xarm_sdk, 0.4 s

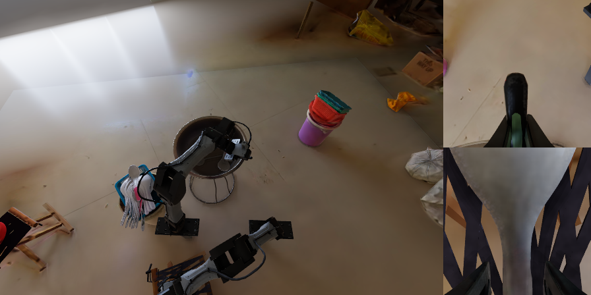R -233 162 310, -5 9 -99, 95 32 -2, 41. L 282 -94 594, -12 -77 -63, -90 36 -26, 11. Camera -133 8 1352, 52 2 -85, 3 -100 0
right.set_servo_cartesian([-233.4, 161.5, 309.8, -178.8, -5.9, 108.4])
right.set_gripper_position(357)
left.set_servo_cartesian([282.5, -94.4, 593.9, -157.4, -47.0, -128.8])
left.set_gripper_position(96)

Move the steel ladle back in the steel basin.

right.set_servo_cartesian([-227.7, 146.8, 416.4, -178.5, -8.4, 108.3])
right.set_gripper_position(445)
left.set_servo_cartesian([333.5, -84.5, 645.6, -165.0, -45.9, -109.3])
left.set_gripper_position(0)
